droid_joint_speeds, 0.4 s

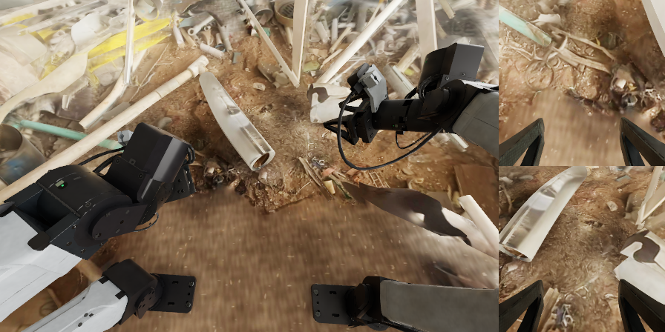R joints -11 91 65 -32 -46 -53, 386 -179 173, 50 64 -59, 81 -58 6, 68. L joints -28 54 42 -53 -26 -42, 222 195 140, 54 21 -82, 34 -94 -2, 70. Camera 54 2 544, 45 4 -89, 5 -100 -1

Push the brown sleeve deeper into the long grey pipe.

[-0.03, 0.09, 0.25, -0.27, -0.01, -0.14, 0.29, 0.12, -0.03, 0.03, -0.02, 0.10, 0.16, 0.29]
